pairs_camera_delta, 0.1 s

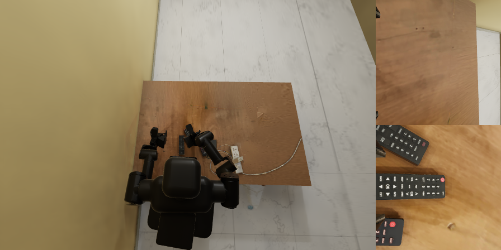R 28 112 1465, -16 0 99, 90 -42 14, 69. L -242 39 1441, 12 -59 80, 99 14 -5, 105. Camera 1509, -1 -30 -95

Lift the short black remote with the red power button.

R: position x=-6 y=+2 z=+24 rotation rx=+0.0 ry=-0.1 rz=-0.1 grip=-1
